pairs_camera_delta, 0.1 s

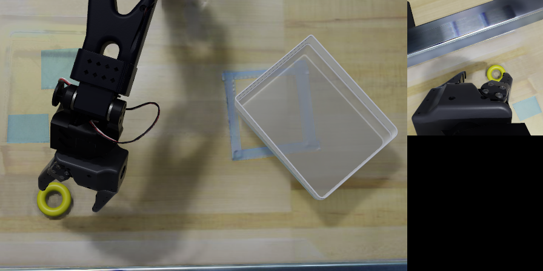R -130 69 741, -16 64 75, -94 -32 7, 53. Camera 810, -1 -19 -98

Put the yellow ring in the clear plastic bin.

position x=-10 y=-4 z=+13 rotation rx=-2.1 ry=-0.4 rz=+1.6 grip=+7
